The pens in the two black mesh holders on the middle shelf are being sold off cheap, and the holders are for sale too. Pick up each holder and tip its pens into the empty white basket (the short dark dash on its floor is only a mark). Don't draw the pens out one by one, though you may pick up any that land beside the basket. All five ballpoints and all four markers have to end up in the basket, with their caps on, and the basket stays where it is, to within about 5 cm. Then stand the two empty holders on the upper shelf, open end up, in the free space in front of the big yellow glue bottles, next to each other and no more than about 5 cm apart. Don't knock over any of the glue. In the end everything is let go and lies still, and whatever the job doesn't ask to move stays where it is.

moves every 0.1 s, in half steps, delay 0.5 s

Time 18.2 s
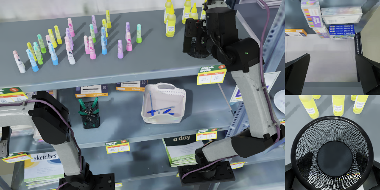C546 R553634444501531595600503498085 L376694391496587549400500492087

R494490532518478503490
R494492521516478503490
R493500515511478504490
R486498508508478503490
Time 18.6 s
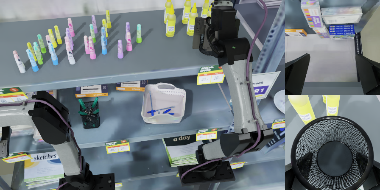C546 R564641454512534593599497488085 L376694391496587549400500492087

R481498503504480501490
R480498500504484501490
R480498500504484501490
R480498500502486500490
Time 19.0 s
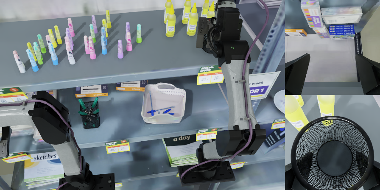C546 R566642458510530595600499490085 L376694391496587549400500492087

R480498499502486500490
R482500497502488502490
R484500497502490502490
R489500496502492502490
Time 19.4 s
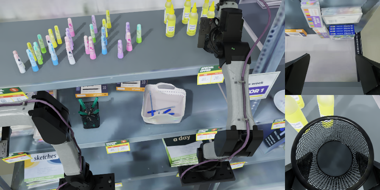C546 R567642459508529595600499492085 L376694391496587549400500492087

R494500497
hold
hold
hold
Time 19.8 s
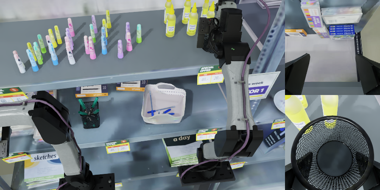C546 R565642460504528596600499497085 L376694391496587549400500492087

R500500498500502500514
hold
hold
hold
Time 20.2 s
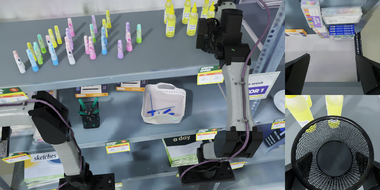C546 R564642459501528596600499499085 L376694391496587549400500492087

R502496498
R502496498
R502496498
R500496498
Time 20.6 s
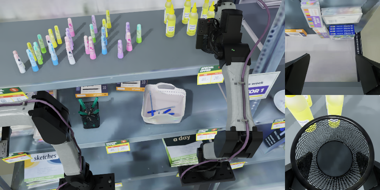C546 R564643459501529596600499499086 L376694391496587549400500492087

R502496498
R502496498
R502496500
R502496500
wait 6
R498496475496500501500
R498498453494500501500
R498494418488500500500
R499492392484500501500
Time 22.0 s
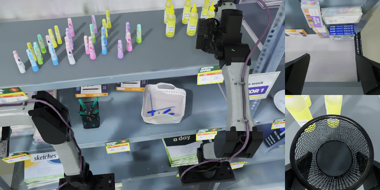C546 R564642459502528596600499498086 L376694391496587549400500492087

R462486378482488511500
R427494373476476522500
R387512391469462537500
R372526409463458548500
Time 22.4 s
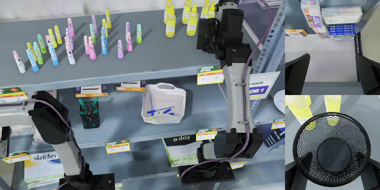C546 R565641454502530595600499498086 L376694391496587549400500492087

R372544421454462553500
R375552425450468554500
R388570434446484541500
R399590442444496531500
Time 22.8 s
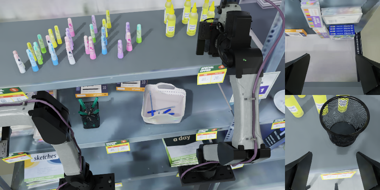C546 R554633435486531594599508512086 L376694391496587549400500492087

R414622467455514504500
R424638491470528485500
R427642514497538469500
R425642532519542459500
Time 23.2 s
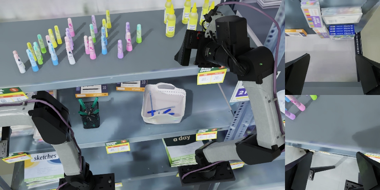C546 R531638421450540577586538536086 L376694391496587549400500492087

R420638541545540453500
R417626542564536456500
R415618534574528462500
R414612526577522469500
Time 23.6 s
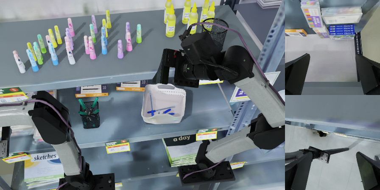C546 R515658413451557566587540530086 L376694391496587549400500492087

R408610527560518480500
R404616528545518488500
R397612541518520501500
R394612550501522508500
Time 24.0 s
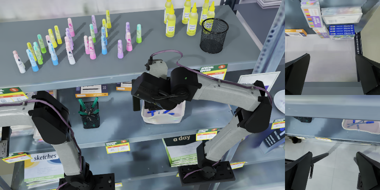C546 R501682415476552582597505525086 L376694391496587549400500492087

R392596558488520512500
R390584558481516515500
R401578544480508509500
R413578535482502501500
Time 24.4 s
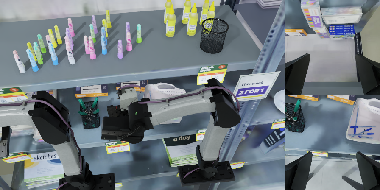C546 R485702416487536593598488518086 L376694391496587549400500492087

R426578528485498495500
R434576527487496494500
R443570525489496492500
R447566525491496492500
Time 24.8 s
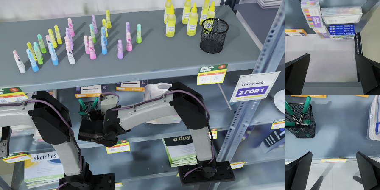C546 R467715424493541591600498508086 L376694391496587549400500492087

R453562524492496490500
R459562525492496490500
R478552521494496489500
R497542516496498489500
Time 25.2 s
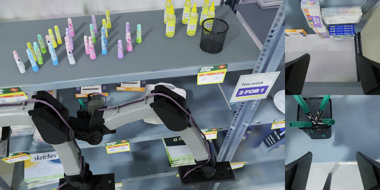C546 R454724427491546588600502509086 L376694391496587549400500492087

R508534512496498487500
R510532512498500487500
R512532512498500487500
R512532512498500487500
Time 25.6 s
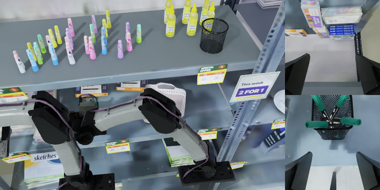C546 R445729430489548587599504511086 L376694391496587549400500492087

R512528510498500489500
R509520506497500491500
R506510501
R504506499
